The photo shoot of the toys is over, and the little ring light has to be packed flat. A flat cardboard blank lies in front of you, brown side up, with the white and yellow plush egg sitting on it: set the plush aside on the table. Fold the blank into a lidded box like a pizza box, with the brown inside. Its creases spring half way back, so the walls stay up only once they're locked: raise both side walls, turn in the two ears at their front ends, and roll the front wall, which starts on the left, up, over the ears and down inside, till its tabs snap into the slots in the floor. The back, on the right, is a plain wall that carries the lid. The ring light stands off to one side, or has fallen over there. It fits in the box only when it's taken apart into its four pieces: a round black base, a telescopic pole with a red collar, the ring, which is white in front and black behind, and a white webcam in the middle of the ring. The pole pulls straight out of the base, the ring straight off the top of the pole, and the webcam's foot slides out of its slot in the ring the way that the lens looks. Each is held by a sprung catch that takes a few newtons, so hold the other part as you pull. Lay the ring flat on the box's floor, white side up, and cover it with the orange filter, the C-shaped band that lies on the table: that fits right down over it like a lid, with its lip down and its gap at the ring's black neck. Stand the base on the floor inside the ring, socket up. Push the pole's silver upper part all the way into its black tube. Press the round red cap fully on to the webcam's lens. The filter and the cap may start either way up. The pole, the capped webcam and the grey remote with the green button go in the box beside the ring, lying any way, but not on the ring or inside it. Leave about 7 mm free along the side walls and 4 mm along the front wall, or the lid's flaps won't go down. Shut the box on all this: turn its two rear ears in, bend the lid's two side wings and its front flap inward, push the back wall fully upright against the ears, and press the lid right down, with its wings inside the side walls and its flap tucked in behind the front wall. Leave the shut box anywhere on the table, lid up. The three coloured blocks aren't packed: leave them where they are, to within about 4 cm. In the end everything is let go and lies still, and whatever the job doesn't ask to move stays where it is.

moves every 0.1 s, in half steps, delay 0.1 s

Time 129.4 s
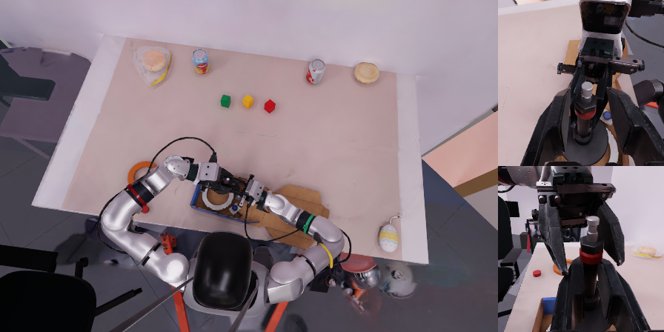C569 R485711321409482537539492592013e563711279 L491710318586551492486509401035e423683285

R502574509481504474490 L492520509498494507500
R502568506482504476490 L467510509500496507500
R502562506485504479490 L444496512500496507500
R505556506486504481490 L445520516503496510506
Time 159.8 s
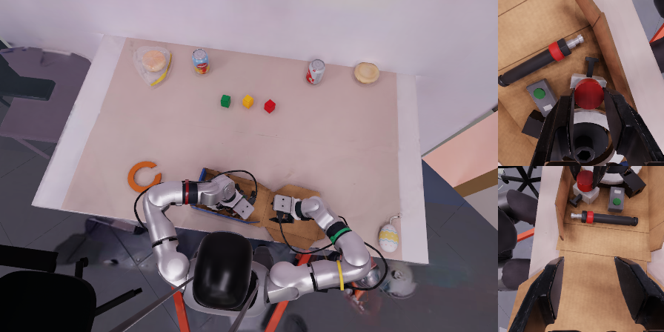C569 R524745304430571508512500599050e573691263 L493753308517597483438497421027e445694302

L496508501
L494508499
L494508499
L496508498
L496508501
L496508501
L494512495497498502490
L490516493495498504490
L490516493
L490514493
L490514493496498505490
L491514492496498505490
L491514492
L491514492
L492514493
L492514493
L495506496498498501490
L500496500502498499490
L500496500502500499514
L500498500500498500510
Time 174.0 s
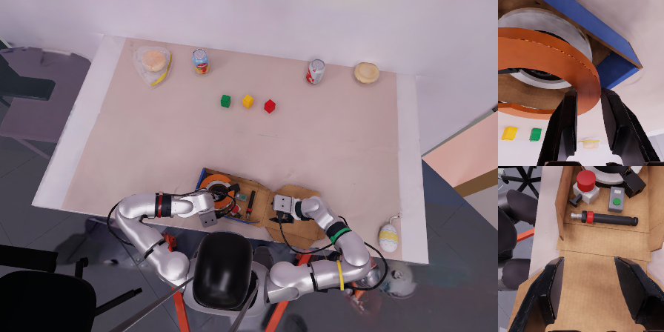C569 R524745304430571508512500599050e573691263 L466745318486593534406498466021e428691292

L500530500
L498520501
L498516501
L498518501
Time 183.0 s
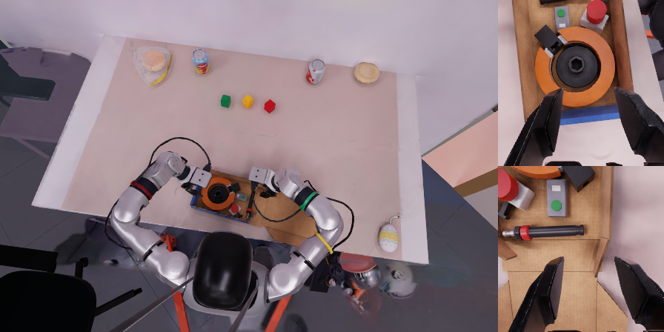C569 R517748325463593508525502597050e557691287 L468740322549585480465498406049e425691290

R491514474 L554500475499498498500
R485502466 L574500463498498497500
R492498476 L556502471
R487498472 L556500471496498498500
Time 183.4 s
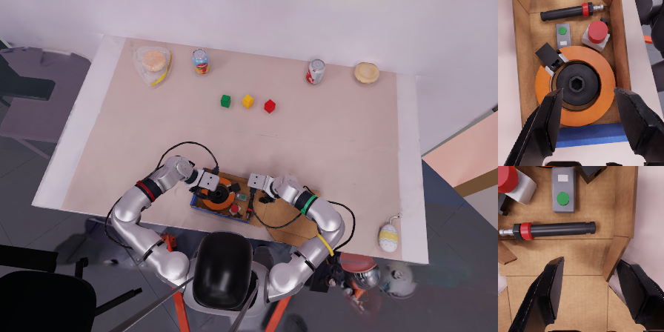C569 R516753322464593509525500597050e559693286 L476740318550584480467498406049e426690291

R487498470 L565500470498498497500
R484498462 L576498461498498497500
R490498473 L556498471
R509478496 L555496474500498497500
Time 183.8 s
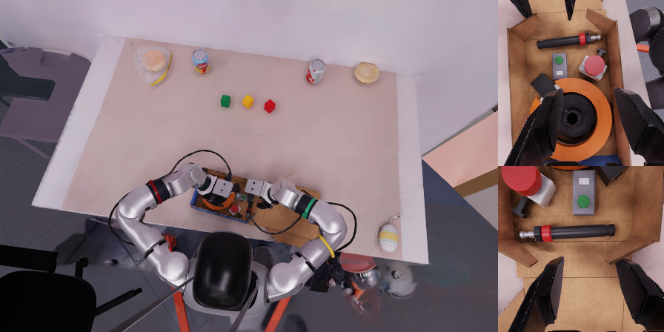C569 R515753317464593510526500597050e560693285 L485741314552583480469497405049e429690293

R529458519 L563496471499496496500
R540444530 L575496464499496496500
R532460526 L554496475
R544480522499500498500 L554496472500498497500
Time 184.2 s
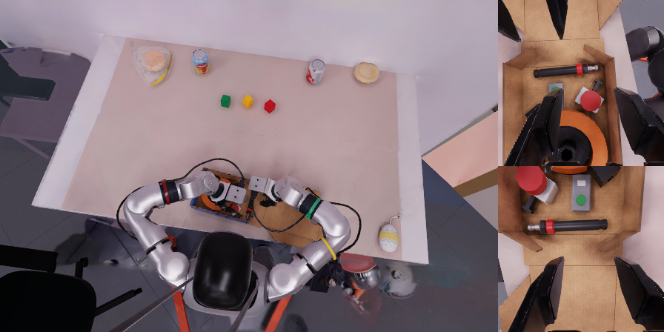C569 R518746318463593508525501597050e561689283 L497741308554581480471496404049e434690297

R557490523496500498500 L561496472501498494500
R571492529495502496500 L575496464e551518525
R555494524 L552496476500498497500
R558498522496500495500 L548498474503496498500
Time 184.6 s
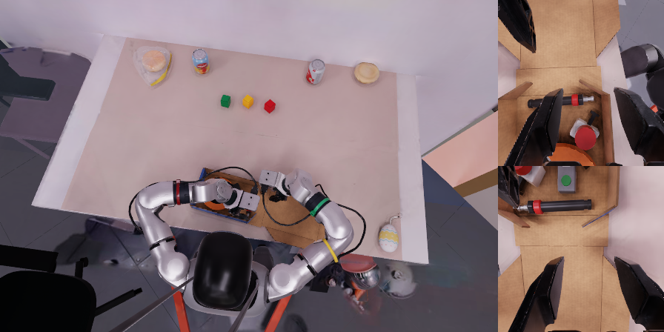C569 R525744321463593505525504597050e562688282 L507741303557580481472497404049e440692300

R568500522494500495500 L555500470505496496500
R582502527494500495500 L568504455505500496500
R561504519495502496500 L547502470
R559504516495500496500 L543504468506498498500
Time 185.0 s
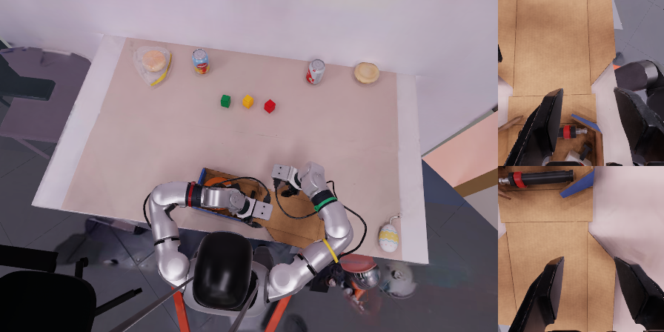C569 R536744325465594502525508596050e562689282 L518741296559579482473498404049e449695303

R566504518492500496500 L550508463510498497500
R575504521491500494500 L559510452510500497500
R565502517494502495500 L541508467510500500500
R544500510498502494500 L534506475507498500500
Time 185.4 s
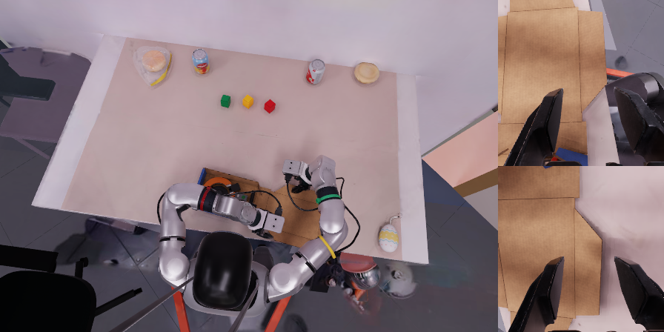C569 R545745329465594497524512596050e560692285 L527743289560579485473503404049e459698304

R524500502 L532506479507498500500
R513500498 L532504476506500498500
R509500496 L526504481507500500500
R508500497 L519502486507500500500
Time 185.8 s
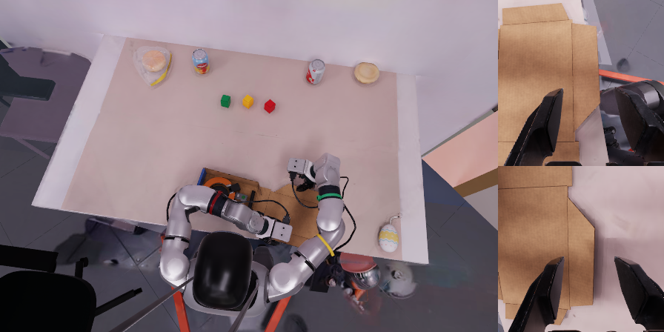C569 R548745330466594497524512596050e559693286 L533744284561579488474506404049e465699303

R508502497 L516502488
R507500500 L513504490
R506498501 L514504489
R503498500 L513504490504502499500
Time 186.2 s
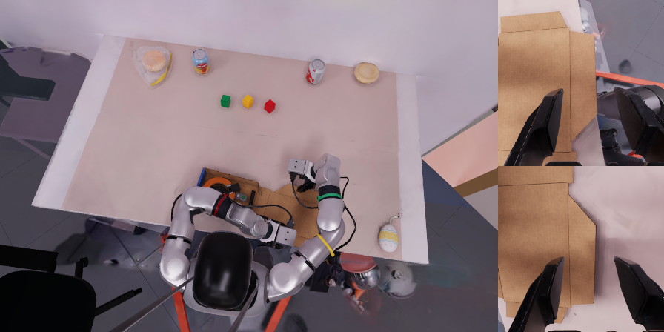C569 R549745329467594496525513596050e559693286 L536744282561579489474507404049e469700302

Re495488504 L513504490
Re495488504 L510504493
L506502495
R500504497
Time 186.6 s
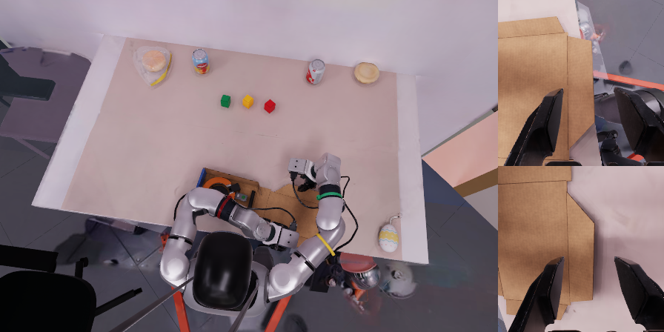C569 R549745329468595496525512596050e558692286 L537745281561578490474508404049e471701302

hold
hold
hold
hold
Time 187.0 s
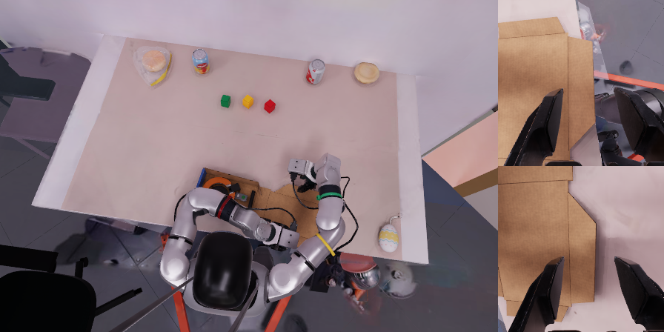C569 R549745329467594496525513596050e558692286 L538745281561579490474509404049e471701302

hold
hold
hold
hold
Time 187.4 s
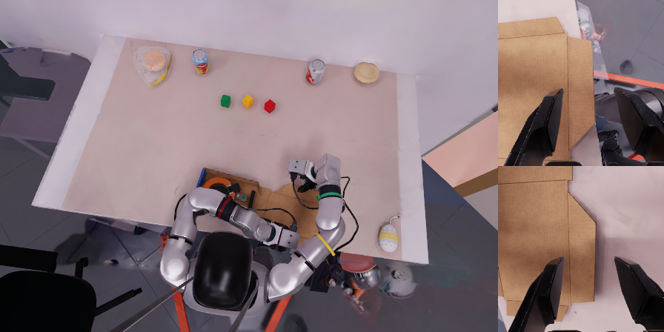C569 R549745329467594496525513596050e558692286 L538745280561579490473509404049e472701302

R500526500 L500526500
R499550498 L500552503
R498566497 L502566506
R495564496 L503564510
R494538489 L503540515
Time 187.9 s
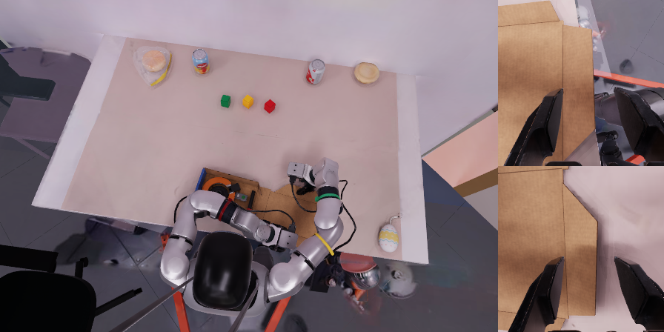C569 R550753328468595496525513596050e558696286 L538753281561579490474508404049e471705301

R493516483 L505518521
R491504474 L506504525
R488504474 L506502528
R489492471 L507490530
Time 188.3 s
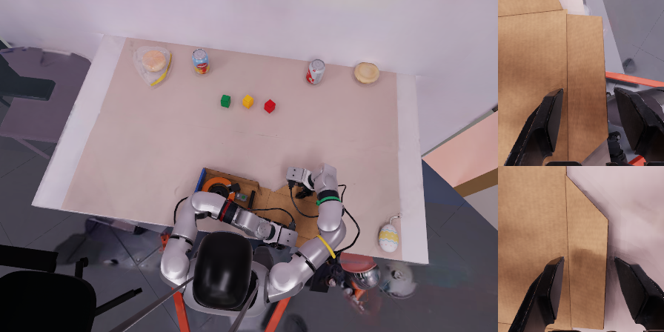C569 R549756326468595497525512596050e561696284 L538757284561579490474508404049e471707301

R486480471 L508476531
R485480466 L508476534
R482490459494498502500 L511480542
R483498453494498502500 L511484549506496498500
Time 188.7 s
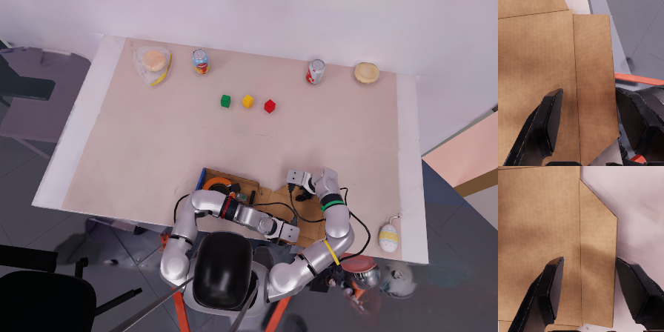C569 R549753322468595500526509596051e564691280 L539755286560579487471506405050e472704301

R482500456494498502500 L512486553508494497500
R483506463492496503500 L508490548509494498500
R490508483498498501487 L501498529501494502487
R493508498504498499487 L496500515497496502487
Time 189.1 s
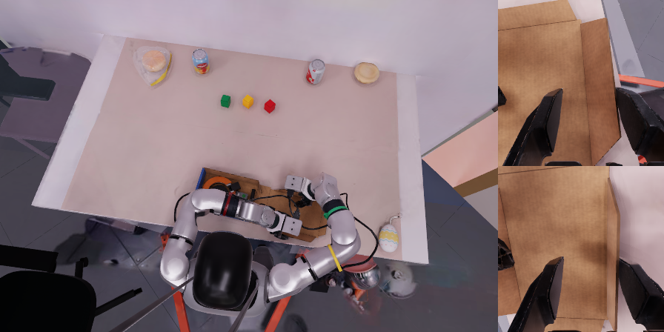C569 R547752318468595500527509596048e567689276 L541753290560579487471506404048e472702301

R494508502509498498480 L495502506492496503479
R495508504510496497486 L494502499491496504485
R495510504510496497480 L493504498488494504480
R496510505510496497486 L494504495486496505486
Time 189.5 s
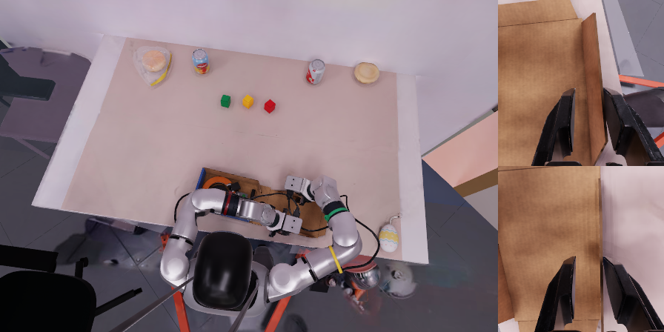C569 R548752319470595507528502596024e567689275 L541753290559579484472502404023e472702301

R495510506510496497480 L494504492486498505480
R495510506512496496486 L494502492486498505486
R493508500506496498500 L495502494490498503500
R493508498 L497502492494500502500
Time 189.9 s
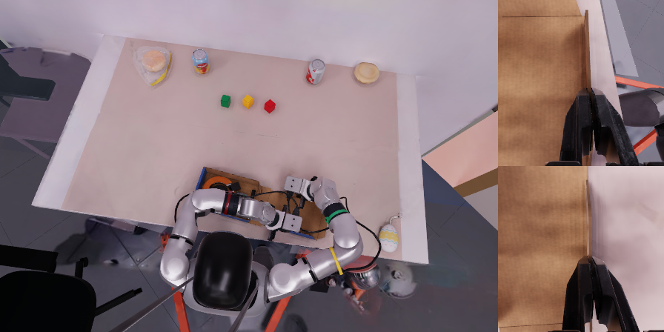C569 R548753321472595513527495596003e568689274 L540753290558579480473496404002e472703301

R493508498 L496502495
R493508498 L496502495
R493508498 L496502495
R493508498 L496502495
R493508498 L496502495
R493508498 L496502495
R493508498 L498502494
R493508498 L498502494
R492508496 L498502497
R492508496 L498502494
R493508498 L499502496
R493508498 L499502496
R493508498 L499502496
R493508498500496500523
R493508498500498500523
R492506496498496501516
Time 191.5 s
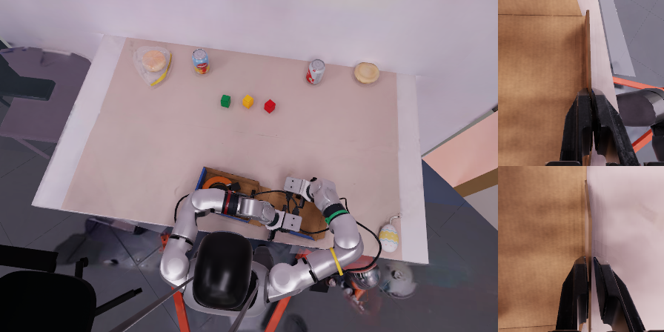C569 R548753321472595514526493596016e568689274 L540753289558579478474493404002e472703301

R494502499
hold
hold
hold
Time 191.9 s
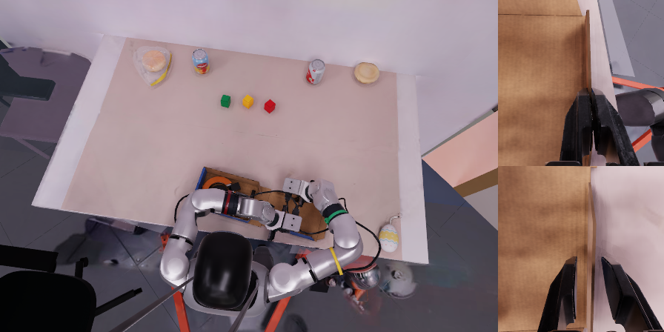C569 R547754320471595514525494597024e568689274 L540753289558579478474493404002e472703301

R506466498501502502500
R509432496501504504500
R535442484504514512495
R555478470504522519495
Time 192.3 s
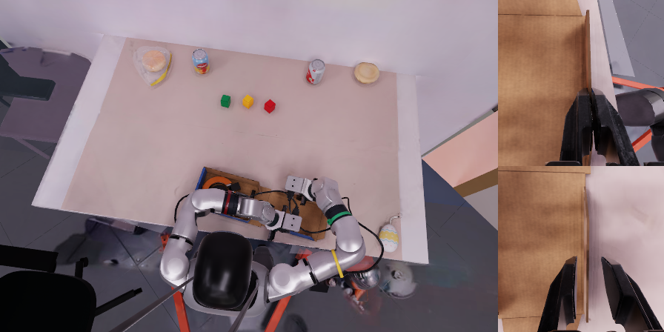C569 R549747320471594516527492596023e569687271 L540753289558579478474493404002e472703301

R539498476505516516500
R542498479507518517495
R551500475508520521495
R551500478506520518500
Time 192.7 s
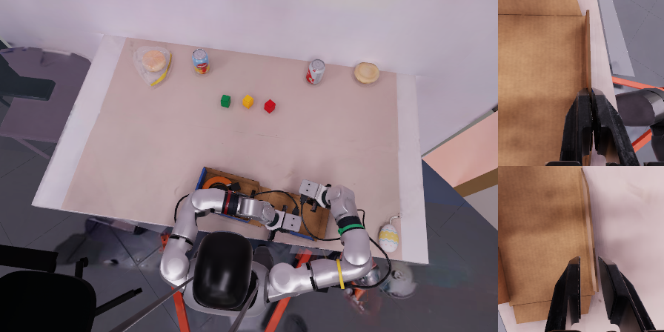C569 R556746316465591520536493593018e572686264 L540753289558579478474493404002e472703301

R550500480507520520495
R557502476509522523495
R551502478506520518500
R555496480509522518500
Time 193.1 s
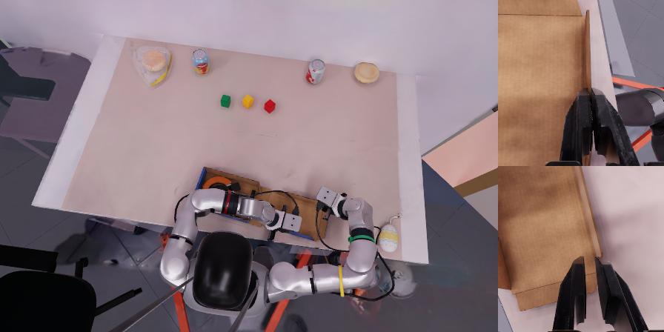C569 R566747312457586528548495587011e574687259 L540753289558579478474493404002e472703301

R563498474508526521500
R554500475507522517500
R559496479510522517489
R564500475510524520489
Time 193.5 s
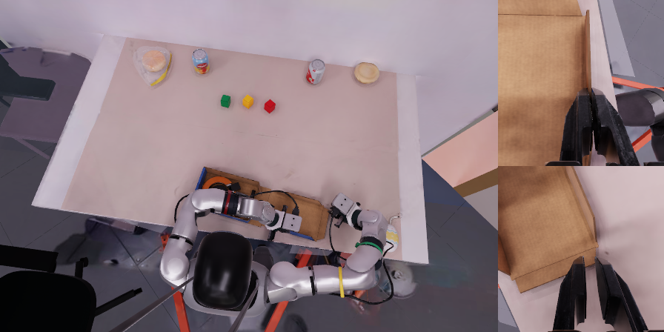C569 R575747307451579538560499580006e574690257 L540753289558579478474493404002e472703301

R556500481508522514500
R536512491508514504500
R517536490504508499500
R512546486502506499500
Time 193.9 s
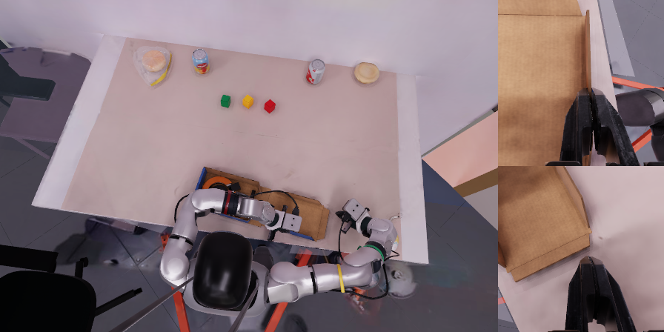C569 R581750305448573544566502575000e575696258 L540753289558579478474493404002e472703301

R507532492502506496500
R508522494502506496500
R503526490
R491520492
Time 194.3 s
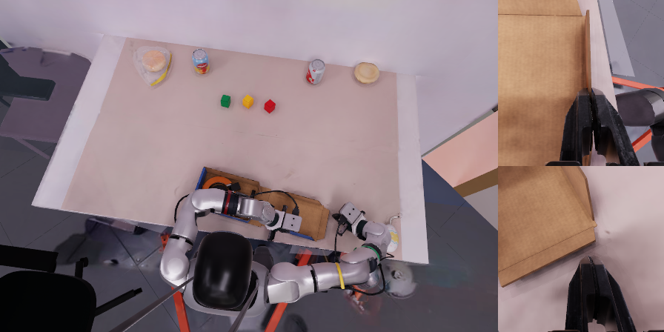C569 R579756304448572546567501574000e574699259 L540753289558579478474493404002e472703301

R482508499
R470500497495502496500
R468502494492502499500
R464496495493500500500
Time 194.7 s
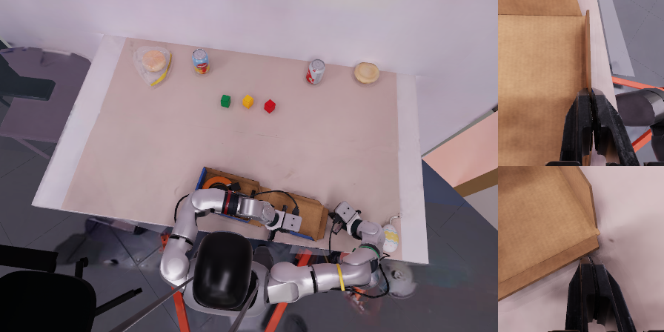C569 R576756306450572548568498573000e575696258 L540753289558579478474492404002e472703301

R465492493494500502500
R480494490
R488500491
R510498490499500506500
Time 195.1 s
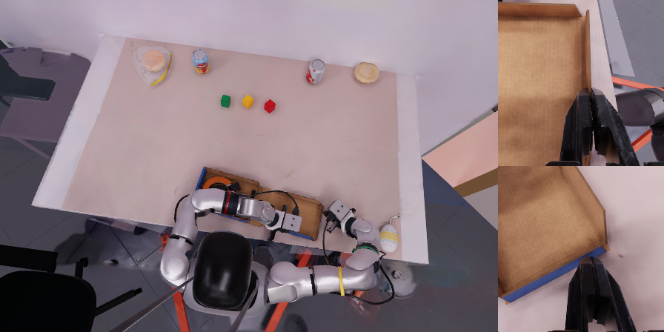C569 R571754307450573547568499573000e575692256 L540753289558579478474492404002e472703301

R523492488502502506500
R531488492505504506500
R526490495505504504500
R525490497505504504500
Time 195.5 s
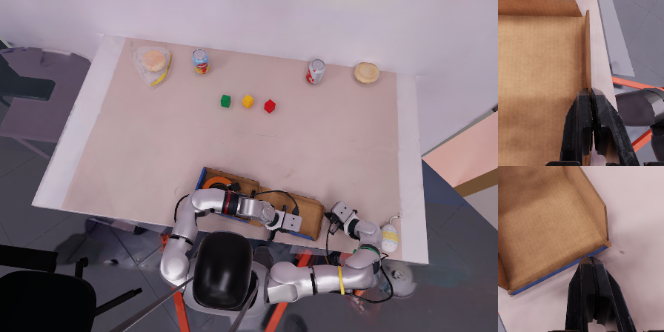C569 R573753305446570547567501575000e575694257 L540753289558579478474492404002e472703301

R524492495504504502500
R525492494504504502500
R526492495504504502500
R528490494505506504500
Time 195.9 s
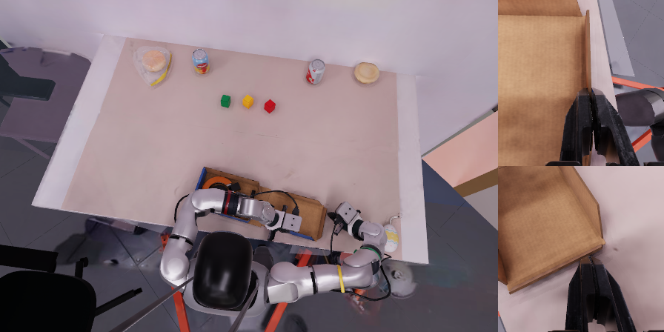C569 R575752305444567548566501575000e575696257 L540753289558579478474492404002e472703301

R528492494504506502500
R521494495
R515496497
R512498493
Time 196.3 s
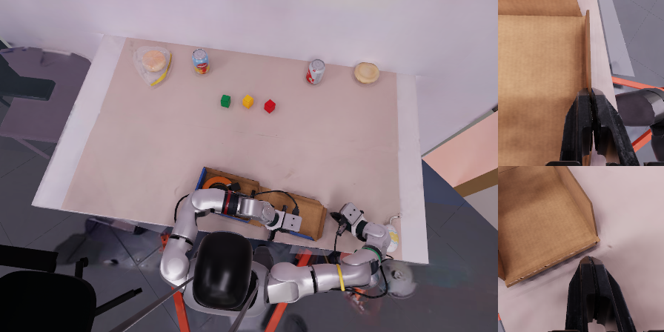C569 R577751305443565550567501574000e575698258 L540753289558579478474492404002e472703301

R512498493
R514498495
R511500494
R508502494
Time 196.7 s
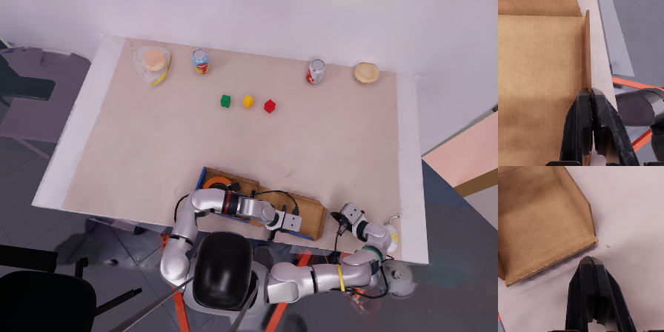C569 R578750305443565551567500574000e575698258 L540753289558579478474492404002e472703301

R504504495
R503502498
hold
hold
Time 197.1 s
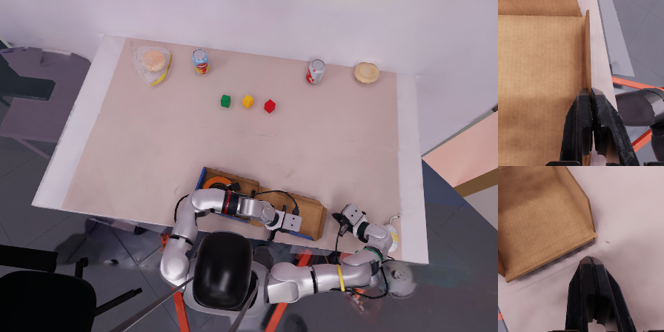C569 R578751304444565551568501573000e575698258 L540753289558579478474492404002e472703301

hold
hold
L495484504498498487498
L490464507494498472498
